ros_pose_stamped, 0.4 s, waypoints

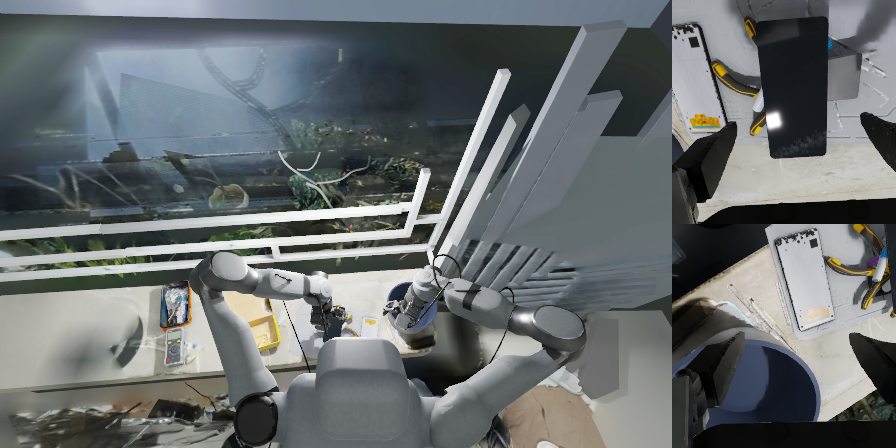R 365 -164 177, -1 24 -97, 37 90 22, 80. L 384 63 107, 5 -17 -98, 15 97 -16, 89. Camera -83 39 1470, 56 2 -83, 4 -100 1
right_pose: {position: {x: 0.3655, y: -0.1643, z: 0.1772}, orientation: {x: -0.186, y: -0.975, z: -0.119, w: 0.027}}
right_gripper: {position: 0.0803}
left_pose: {position: {x: 0.3837, y: 0.0633, z: 0.1068}, orientation: {x: 0.073, y: 0.993, z: -0.085, w: 0.032}}
left_gripper: {position: 0.0893}

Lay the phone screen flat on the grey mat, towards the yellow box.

right_pose: {position: {x: 0.3653, y: -0.1643, z: 0.1773}, orientation: {x: -0.186, y: -0.975, z: -0.119, w: 0.027}}
right_gripper: {position: 0.0810}
left_pose: {position: {x: 0.3978, y: 0.0541, z: 0.0561}, orientation: {x: 0.074, y: 0.993, z: -0.090, w: 0.030}}
left_gripper: {position: 0.0892}
